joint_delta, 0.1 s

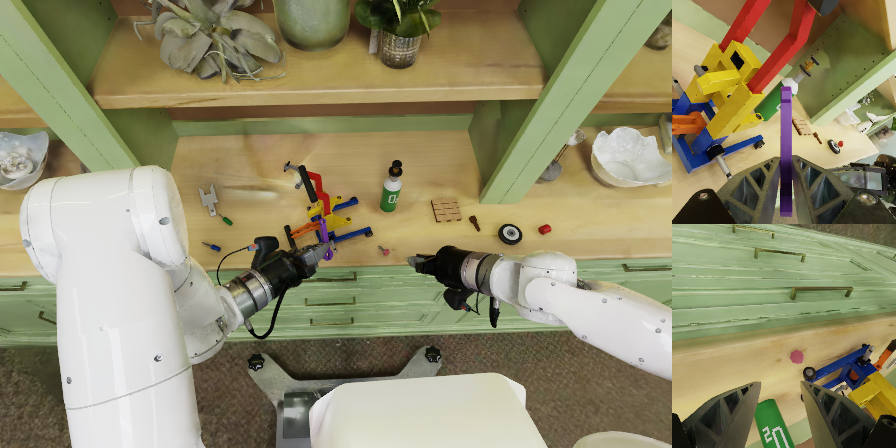R joints -51 -9 22 -124 -69 -19 20, 424 -142 65, 51 48 -71, -21 88 43, 33. L joints -24 -81 101 -118 163 -47 -79, 425 63 123, 61 -75 -26, -43 -60 68, 7. Camera 85 53 809, 50 -2 -87, -5 -100 0

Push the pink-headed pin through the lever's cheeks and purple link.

R502495493488409485487501 L500500500500500500500493
